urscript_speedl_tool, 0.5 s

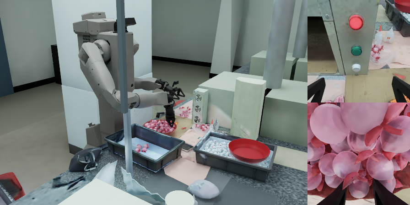R 131 841 1828, 14 99 1, 7 -2 100, 36. L 222 712 2084, 77 36 -54, -57 -1 -82, 89. Camera 909, 0 34 94, 100 0 0

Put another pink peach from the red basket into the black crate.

speedl(in_tool([-0.002, 0.001, 0.011, 0.00, 0.00, 0.00]), a=5) # right
rq_move(155) # right
speedl(in_tool([0.000, 0.000, 0.000, 0.00, 0.00, 0.00]), a=5) # left
rq_move(2) # left
